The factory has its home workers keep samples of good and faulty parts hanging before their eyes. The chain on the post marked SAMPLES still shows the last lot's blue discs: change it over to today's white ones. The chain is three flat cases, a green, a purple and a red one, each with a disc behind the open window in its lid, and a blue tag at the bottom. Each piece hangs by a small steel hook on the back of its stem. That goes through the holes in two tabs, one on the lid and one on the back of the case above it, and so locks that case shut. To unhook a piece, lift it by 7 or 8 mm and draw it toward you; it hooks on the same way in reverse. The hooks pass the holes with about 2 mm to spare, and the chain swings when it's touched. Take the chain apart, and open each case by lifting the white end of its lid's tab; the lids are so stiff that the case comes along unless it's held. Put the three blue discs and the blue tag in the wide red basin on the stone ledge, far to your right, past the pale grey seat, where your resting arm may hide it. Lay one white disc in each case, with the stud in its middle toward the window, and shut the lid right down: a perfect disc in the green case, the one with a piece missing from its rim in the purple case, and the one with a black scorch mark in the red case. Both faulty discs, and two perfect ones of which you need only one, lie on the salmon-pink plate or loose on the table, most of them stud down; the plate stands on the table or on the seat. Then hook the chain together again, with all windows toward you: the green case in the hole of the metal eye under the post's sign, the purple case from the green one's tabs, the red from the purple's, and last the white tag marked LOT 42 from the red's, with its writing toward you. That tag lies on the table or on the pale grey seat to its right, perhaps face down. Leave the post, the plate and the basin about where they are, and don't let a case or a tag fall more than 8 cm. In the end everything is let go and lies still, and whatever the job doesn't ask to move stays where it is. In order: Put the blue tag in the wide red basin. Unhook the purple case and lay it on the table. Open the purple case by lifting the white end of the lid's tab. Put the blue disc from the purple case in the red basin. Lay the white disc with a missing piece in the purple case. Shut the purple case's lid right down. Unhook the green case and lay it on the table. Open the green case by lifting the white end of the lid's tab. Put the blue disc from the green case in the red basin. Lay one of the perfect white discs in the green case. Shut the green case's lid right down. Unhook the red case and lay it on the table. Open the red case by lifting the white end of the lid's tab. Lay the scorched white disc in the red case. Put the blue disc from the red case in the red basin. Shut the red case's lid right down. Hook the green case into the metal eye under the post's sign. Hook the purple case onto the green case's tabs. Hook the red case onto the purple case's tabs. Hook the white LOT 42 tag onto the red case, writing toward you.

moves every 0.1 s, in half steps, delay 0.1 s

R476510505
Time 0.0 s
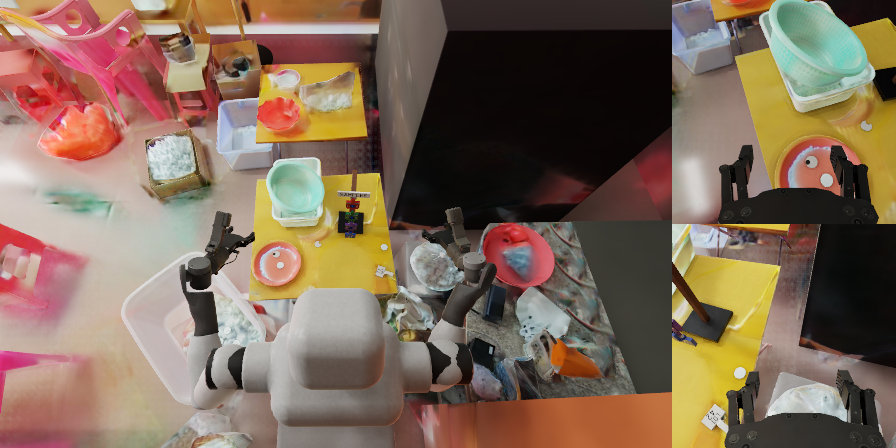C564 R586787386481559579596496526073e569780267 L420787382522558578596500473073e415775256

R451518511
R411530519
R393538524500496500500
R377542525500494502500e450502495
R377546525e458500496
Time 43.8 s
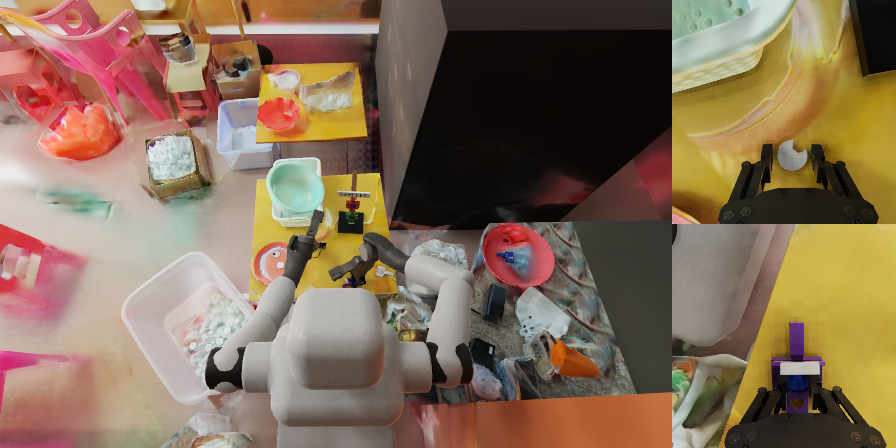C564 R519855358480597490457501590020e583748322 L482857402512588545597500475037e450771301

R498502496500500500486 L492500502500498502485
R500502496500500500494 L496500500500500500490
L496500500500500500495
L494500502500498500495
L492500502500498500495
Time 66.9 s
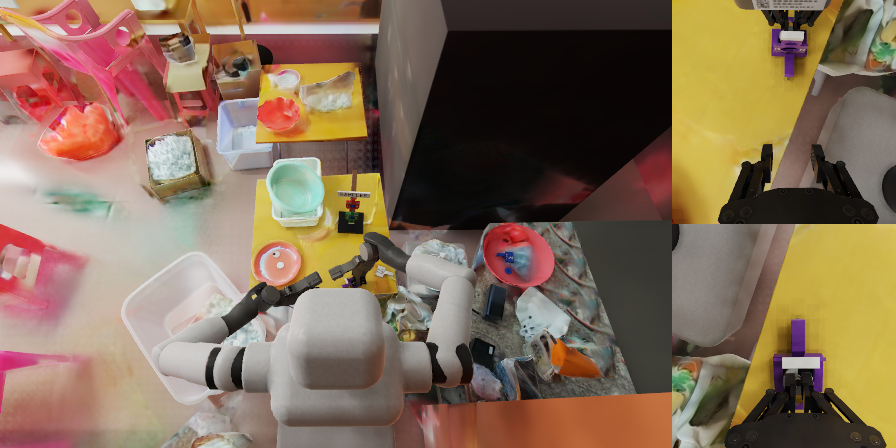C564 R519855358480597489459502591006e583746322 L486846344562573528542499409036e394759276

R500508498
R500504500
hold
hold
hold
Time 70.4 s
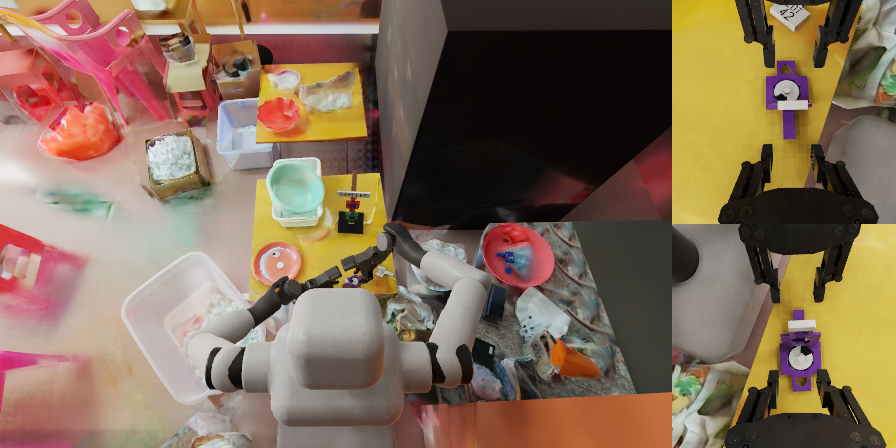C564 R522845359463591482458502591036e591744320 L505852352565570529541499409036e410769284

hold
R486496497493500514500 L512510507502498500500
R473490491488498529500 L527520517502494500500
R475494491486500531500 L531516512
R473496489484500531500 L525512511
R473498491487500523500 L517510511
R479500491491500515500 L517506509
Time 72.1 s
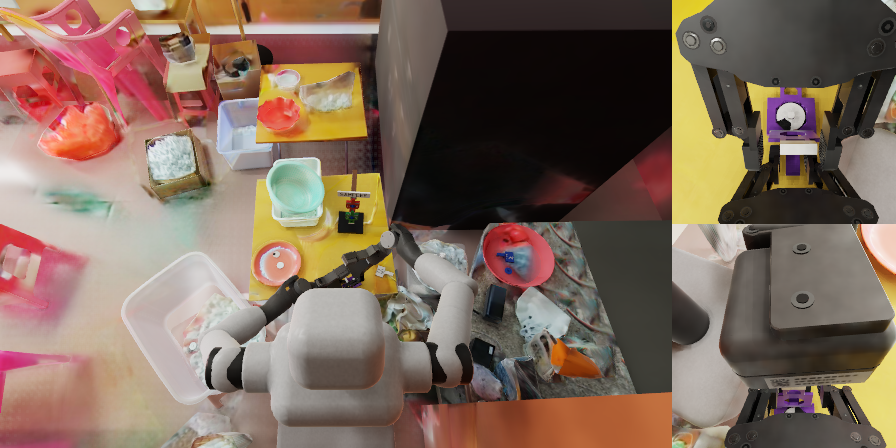C564 R509841355437571469456501590036e584750319 L513857356565570531544500410012e418772287

R500504496 L500500500500500500489
R500504496 L500500500500500500489
R500504496 L500500500500500500489
R500502496500500500477 L500502500
R502502498500500500477
R502502498500500498486e502490506
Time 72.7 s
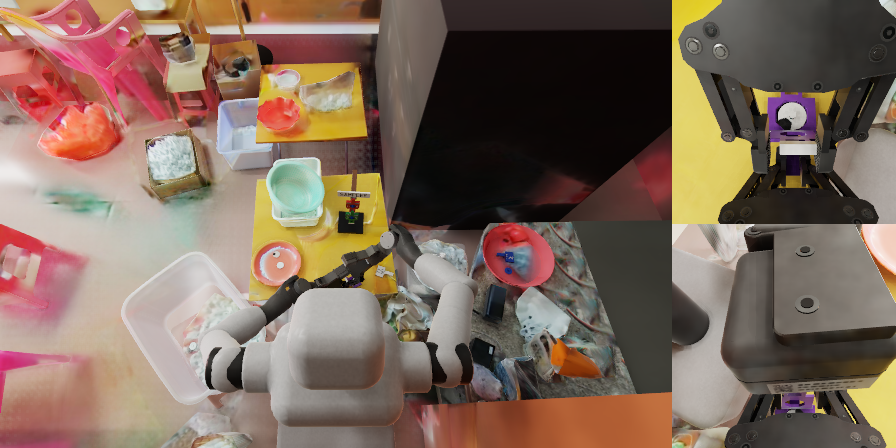C564 R508842354437571468456501590022e584750319 L512857357565570532544500410012e418772287

R502500500500500498492e502490506 L502502496
R504502500500500498492 L502502496
R502500502500500500492
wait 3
R517496509504500494490
R533492516505500488490
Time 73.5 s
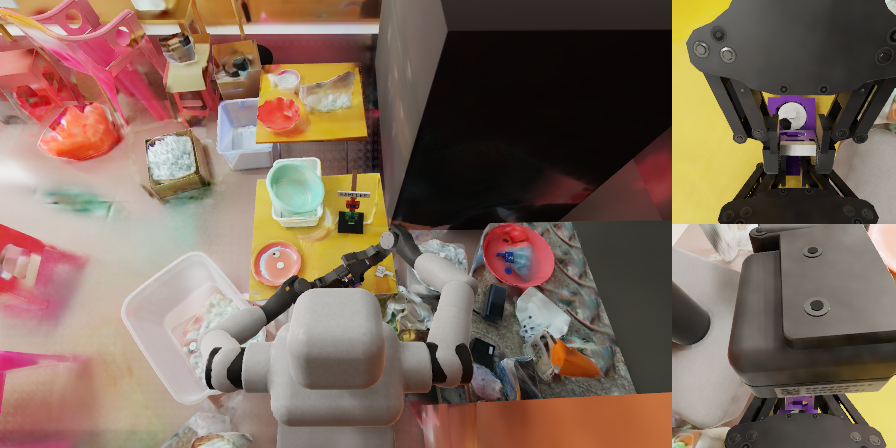C564 R509842354439572468456502590022e585749320 L513857357565569532544500410012e418772287

R543492524507500488490
R550496529507502488490 L492504500
R550502529507502486490 L492504500
R550506527507502486490 L494504500
R547514525507502488490 L494504500
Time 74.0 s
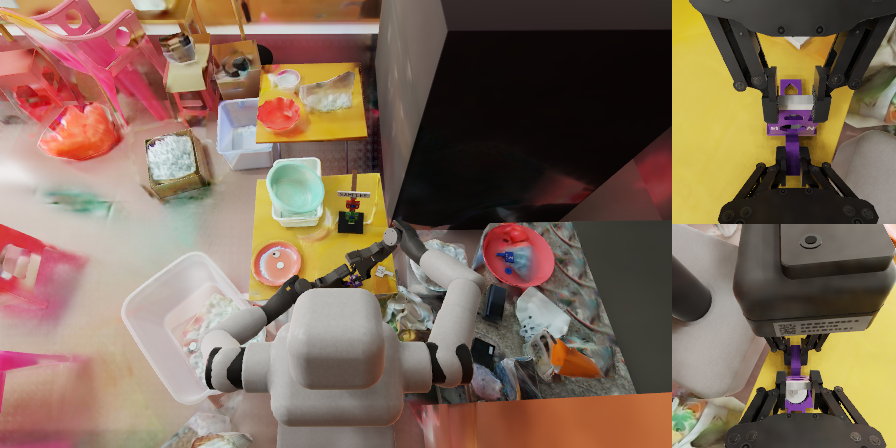C564 R518841358446579471455502589022e588745321 L514856357565569531544500410012e418772287

R547518525507502488490 L494504500
R545526526507502486490 L494502500
R543532524507502486490 L494502500
R533534518505502488490 L494502500
R525536515505502488490 L494502500
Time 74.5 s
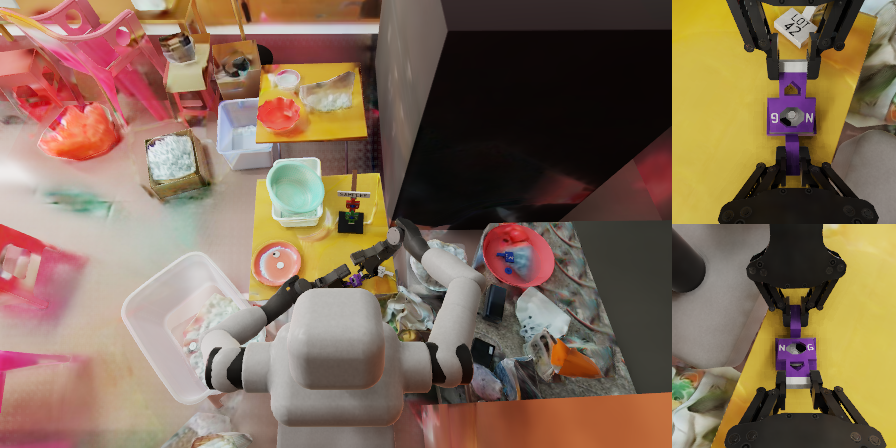C564 R525846362453585475455502589022e588745321 L513857357565569531544500410012e418772287

R519542511507502488490 L496502500
R514544505507502488490 L496502500
R506528502504502494490
R500510498
R498504498500500500514 L498502498500500500519
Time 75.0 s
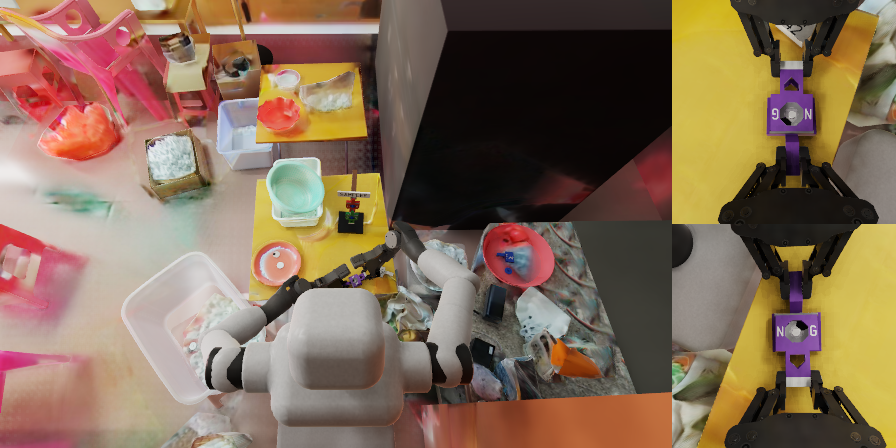C564 R529854364460590479456501590022e585747322 L513857357565569532544500410012e418772287

R498504498500500500506 L498502498500500500519
L498500500500500500515
L496498506
L496500506
L496500506
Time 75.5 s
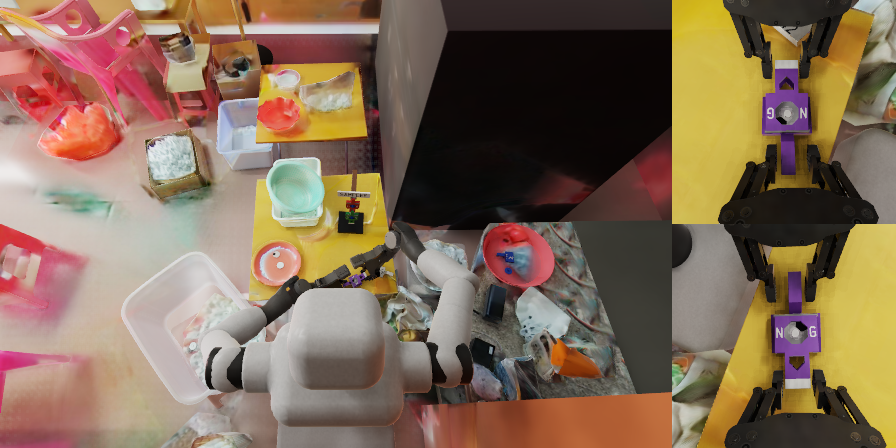C564 R529854364460590480456501590028e585747322 L513857356565569531543499410029e417772287

L496500506
R481482491496500506500 L474490497
R463464482493500512500 L453480487
R467470488495500510500 L449474483
R482484497 L461472484
R490492499500500502500 L471478490
R486498497 L486486497
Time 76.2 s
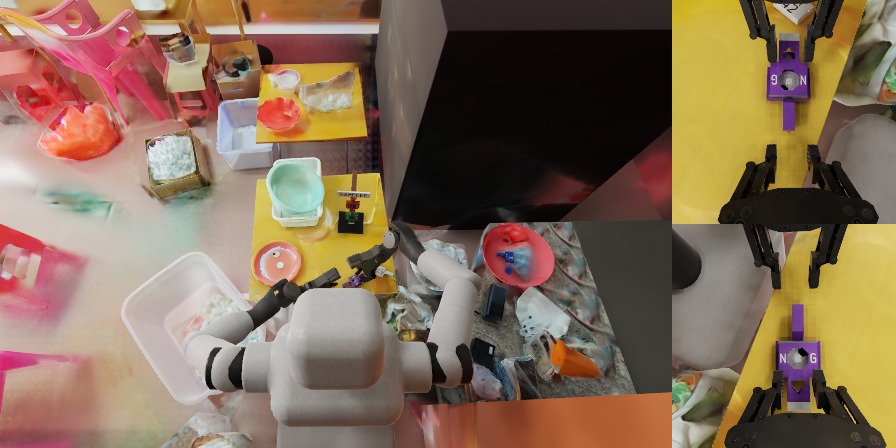C564 R523850360455586476456502590028e586746321 L503854351565570531543500410029e409769283

R482502495 L498490504
R484502495 L502492506
R490504495 L502494506
R496508498 L502492506
R498512500 L502492506
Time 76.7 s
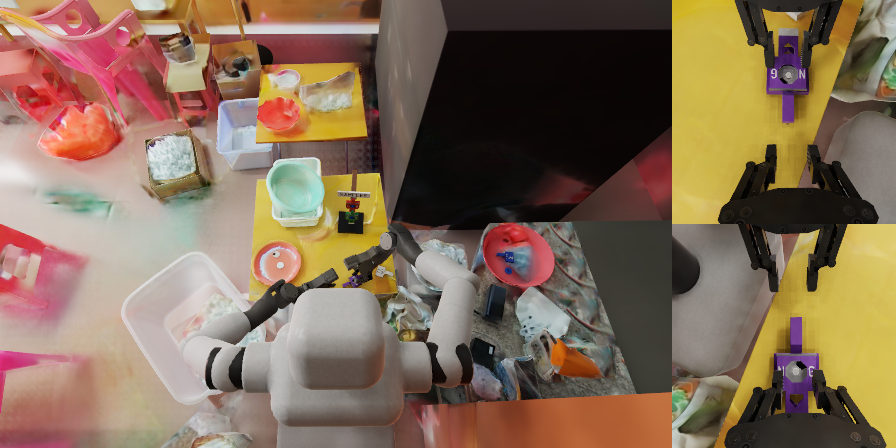C564 R520851359455586476456501590028e585747321 L502853351565570531543500410029e407768282

R500512500 L502494506
R500512500 L502494506
R500510500 L502494506
R502512498 L502494506
R504514498 L502494506
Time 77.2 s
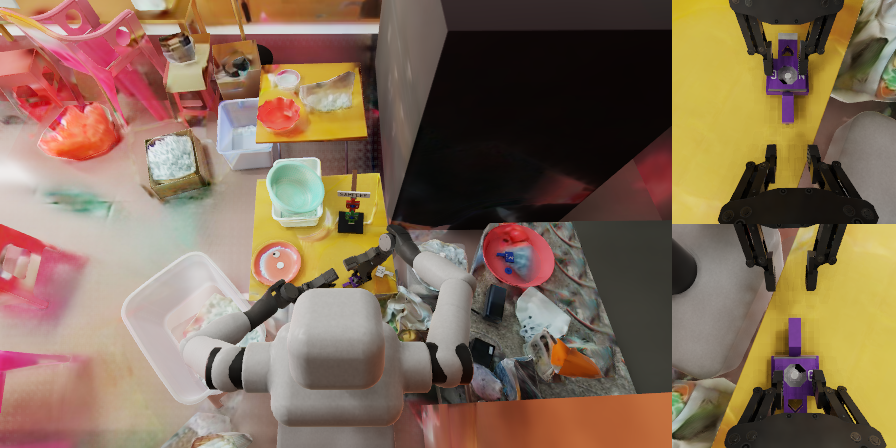C564 R520853360454586477456501590028e583748321 L502853351565570531543500410029e407768282

R504510498 L502494506
R504506498 L502494506
R504506498 L502496504
R504506496 L502496502
R504506496 L500496502
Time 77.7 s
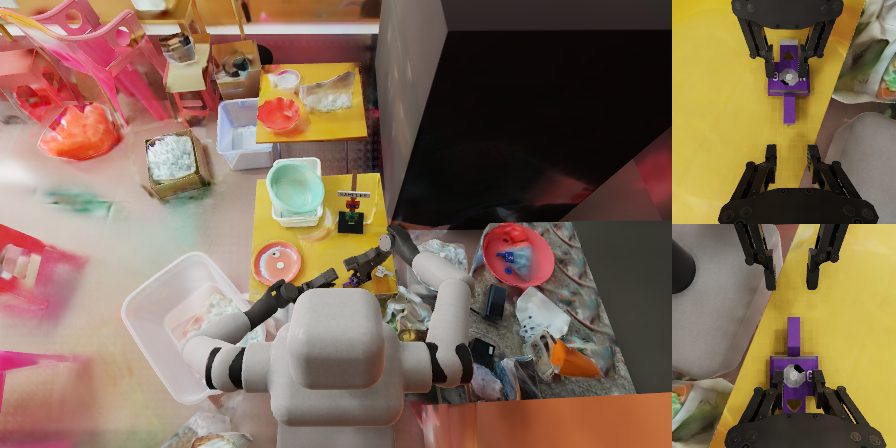C564 R519854360454586477456501590027e582749321 L502853351565570531544500410029e407768282

R504506496 L500496502
R504506496
R504506496
R504506496
R510484499 L476490505500500504500
R516464503 L454480509498500506500
R511456511500502502538 L421464516497502510500
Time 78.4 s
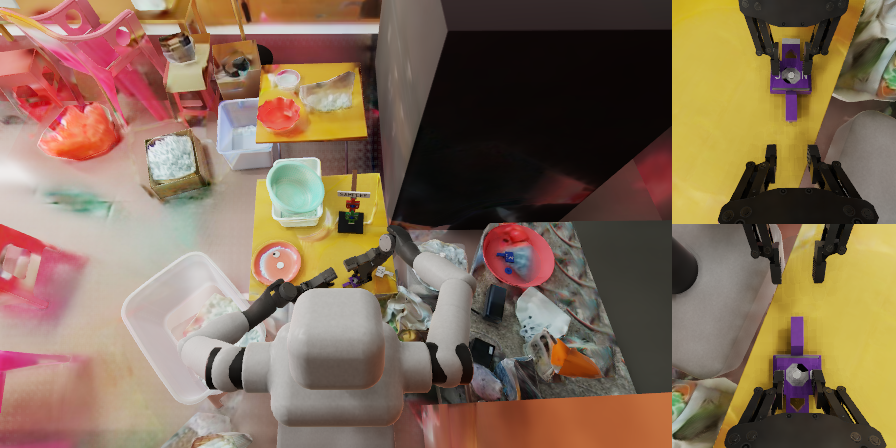C564 R521852359455586476456502590027e584748321 L499851351564571531544500410029e405766282

R499458514502502504538 L403452521497504512500
R485462517511508515525 L389448528499502514500
R475464523520514529507 L389448524497502514500
R465466522524520539500 L385452522495504516500
R453464525526522543500 L381456527497504516500
